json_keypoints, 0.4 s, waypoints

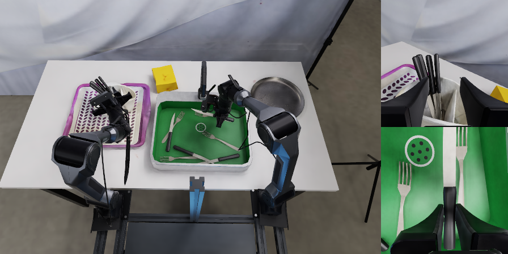R 356 -140 81, 9 1 -100, 95 -30 9, 15. L 412 327 189, 91 37 -21, 41 -89 18, 42. Camera -170 3 974, 47 -1 -88, -2 -100 0
{"right": {"points": [344.9, -140.2, 200.6, 339.3, -134.4, 79.6, 373.0, -144.9, 82.7]}, "left": {"points": [303.5, 282.2, 214.3, 424.9, 298.9, 195.1, 399.5, 354.5, 183.7]}}

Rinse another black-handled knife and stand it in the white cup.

{"right": {"points": [345.5, -159.0, 213.0, 383.8, -158.0, 98.9, 402.1, -160.2, 106.8]}, "left": {"points": [303.6, 282.1, 214.6, 424.8, 299.1, 195.0, 399.5, 354.3, 183.7]}}
